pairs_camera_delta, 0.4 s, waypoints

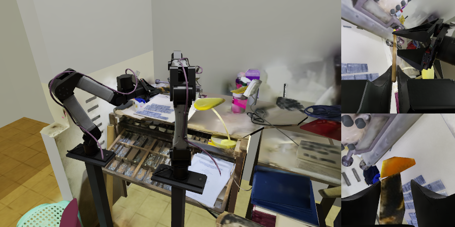R 23 -137 1220, 13 29 95, 39 87 -32, 50. L -68 -122 1177, 75 -33 58, 39 -49 -78, 6. Camera 683, 0 -88 -47

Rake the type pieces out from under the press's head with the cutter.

R: position x=+8 y=-10 z=-13 rotation rx=-0.2 ry=-0.7 rz=-0.3 grip=-1 | L: position x=-1 y=+1 z=-1 rotation rx=+0.1 ry=-0.5 rz=-0.7 grip=-6
